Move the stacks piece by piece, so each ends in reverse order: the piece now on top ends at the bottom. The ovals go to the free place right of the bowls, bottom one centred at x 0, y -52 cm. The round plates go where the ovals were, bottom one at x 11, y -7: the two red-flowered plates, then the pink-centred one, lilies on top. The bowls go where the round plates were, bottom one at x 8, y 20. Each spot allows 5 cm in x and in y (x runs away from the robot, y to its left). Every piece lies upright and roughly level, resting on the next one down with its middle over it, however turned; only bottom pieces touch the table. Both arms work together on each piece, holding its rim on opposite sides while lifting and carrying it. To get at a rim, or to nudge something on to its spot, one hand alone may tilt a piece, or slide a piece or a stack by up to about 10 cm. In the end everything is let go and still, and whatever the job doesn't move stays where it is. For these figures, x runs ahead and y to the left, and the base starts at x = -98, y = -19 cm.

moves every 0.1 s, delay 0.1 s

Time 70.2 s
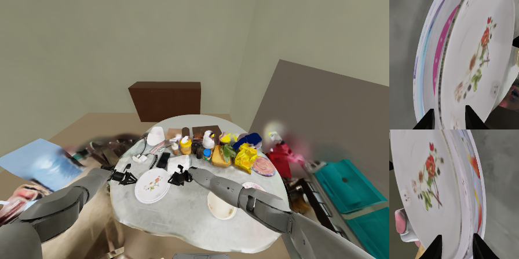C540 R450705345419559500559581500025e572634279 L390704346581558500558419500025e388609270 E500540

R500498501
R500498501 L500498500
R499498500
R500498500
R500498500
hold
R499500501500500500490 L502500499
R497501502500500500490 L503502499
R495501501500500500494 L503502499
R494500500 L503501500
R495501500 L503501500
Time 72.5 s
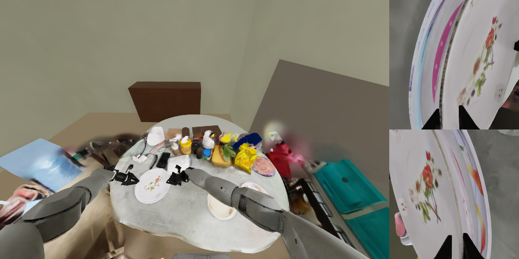C540 R445709346419559500559581500009e564634280 L394707346581559499559419499015e389610270 E500540

R497498498500500500491e501496504 L501499499500500499485
R497498498e501495504 L502498500
R498497499 L504497502
R499497500 L505498502
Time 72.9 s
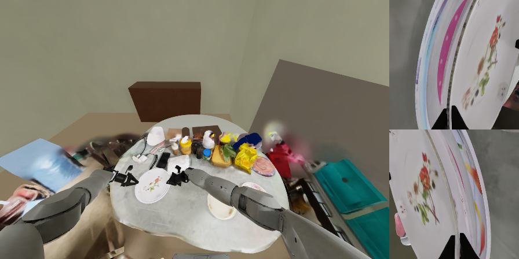C540 R445710346419559500559581499004e565633280 L393708345580559499559420500004e389610269 E500540

R499493499 L504493502
R498488499 L503489501
R498482499 L502484501
R496479499 L501481502
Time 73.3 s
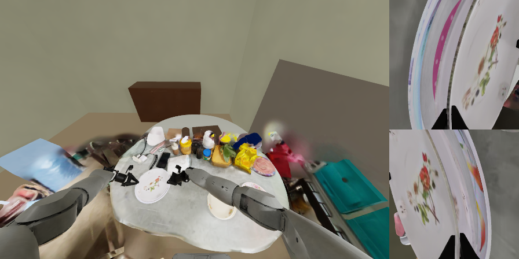C540 R446707345420560500560580499004e566633281 L393706344580559499559420500004e386608268 E500540

R496485499 L501486502
R497491499 L501492502
R497495499 L502497502
R497497498 L502498501
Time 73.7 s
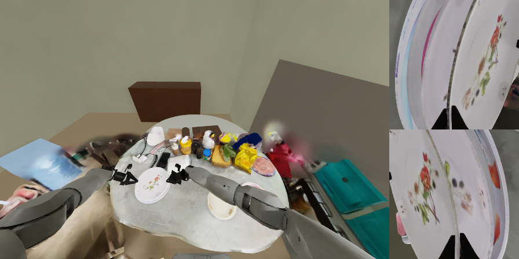C540 R446704346420560500560580500004e568633281 L393703345581559499559419499004e383605266 E500540

R497497498 L502498501
R497497499 L502498501
R497496499 L501498501
R497497499 L502498501
R498497499 L502498501
R498497499 L501498500
R498496499 L501497500
R499495500500500502497 L502496500500500499497
R511494502 L512494500500500498497
R522493503500500503497 L524493501
R533494504 L534495501
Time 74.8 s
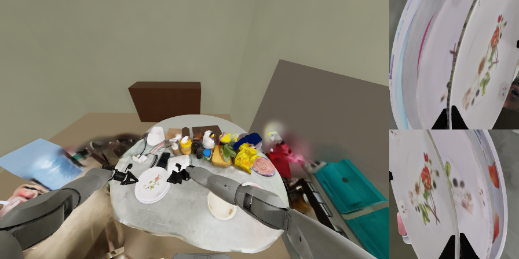C540 R449703347419558501558581500004e572633281 L396702345581559499559419500004e382605265 E500540

R538497503 L538496501
R539498502e530501492 L540497500500500499497
R538498501e529501491 L540498500
R537499499 L538499499500501500497e496494498
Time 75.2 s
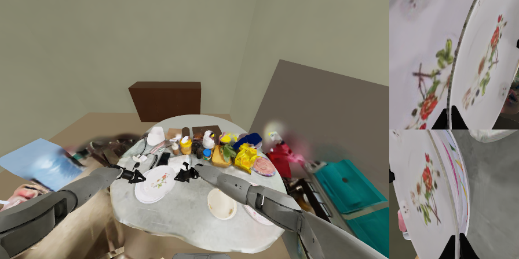C540 R464701349418558501558582500003e583632279 L411701348581559500559419500004e379603262 E500540

R537500499 L538501498499501501497e497494500
R537499501 L539498502
R537497503500500500497 L539496503501501501497
R538497503 L539497502501500501497
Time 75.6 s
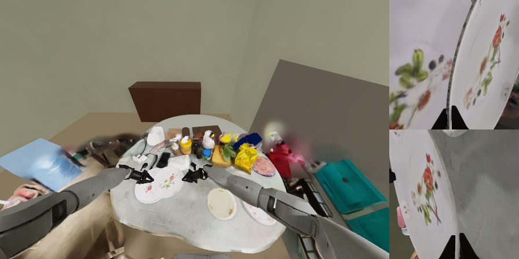C540 R478703349418557501557582499003e594631277 L425702347579561499561421500004e379603262 E500540

R539498502 L540498502
R539499500 L540499501500500500497e504498507
R539499501 L541500501500500501497e505497509
R539498502500500499497 L540497505
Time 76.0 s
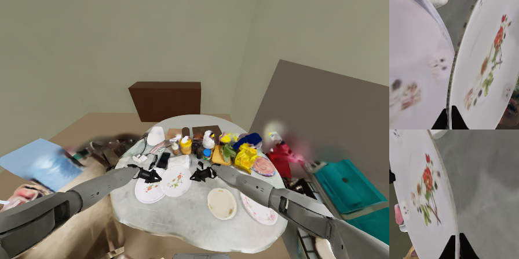C540 R493703349419558500558581499003e604629275 L440703347578562499562422502004e380604263 E500540

R538497503 L540496506501501502497
R538497503 L540497505
R539498502e525483500 L541497503501501500497
R539501502e524482502 L541500503501500501497e510500513
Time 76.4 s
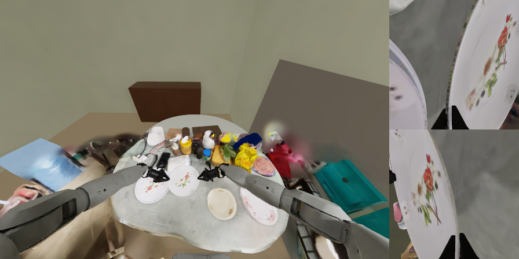C540 R507703350418558501558582499003e613625273 L454702349576565498565424500004e383605266 E500540

R540501503500499498497 L541502503e511499515
R533508504 L534506507502500503497
R525513503500500498497 L524512506502501505497
R517514501 L517513503501500504497
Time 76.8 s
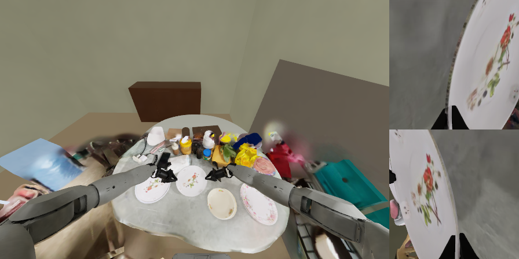C540 R520706352419559501559581499003e618621273 L467706349573568499568427500004e387607270 E500540

R510515499e499494506 L508514501500500504497
R506515499500500498497e497494508 L503514501500500504497e507499508
R503513501500499497497 L500514502501499504497e506498507
R501509502 L499507507502499503496
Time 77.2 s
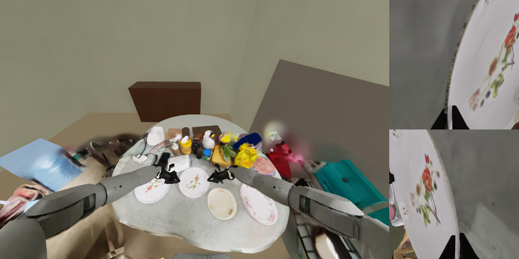C540 R523712350420560500560580499003e618621275 L470713348570571498571430500005e390609272 E500540

R501507502 L498505506502499502496
R503506501 L499504503
R503507500500500498497e500493507 L499506502501500502496
R503508499e499492508 L499508502
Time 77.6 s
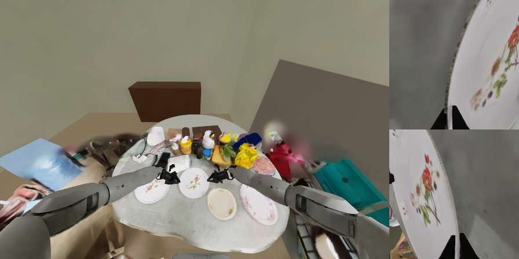C540 R522714351420560500560580499004e616621276 L469715349569573498573431500005e392609274 E500540

R504507501 L499508503501499503496
R503504502 L499505504502499503496
R503505499500500498514 L498504502501499502514
R502503499500500498511 L498503501501499502511
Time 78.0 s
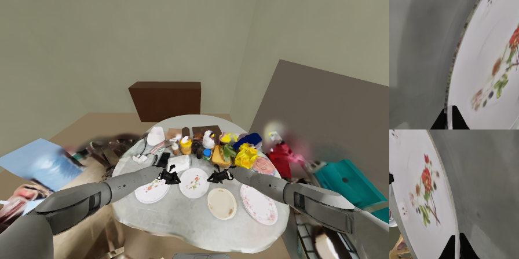C540 R523715352420560500560580500005e615620278 L470715349568573498573432500006e393610274 E500540

R502502499500500498509 L498503501501500502508
R504501501 L494503501
R507502501 L491502502
R506501501 L492503501
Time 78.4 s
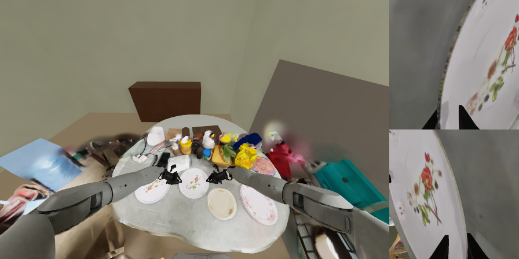C540 R521715351421561499561579501014e615620278 L472716350568573498573432500014e394610274 E500540

R505501501 L493502501
R503500500 L494501501
R502500500 L496500500
L498499500
L498499500
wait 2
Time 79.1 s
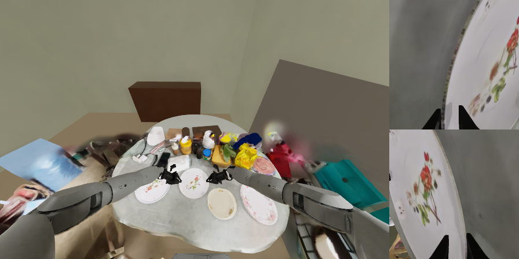C540 R521716351421561499561579500014e615620278 L471716350567574499574433499014e393610274 E500540

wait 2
R502497500 L498497500
R505495500 L496494500
R514486500 L488485500
R523478501 L482476500
R521470503 L482468502
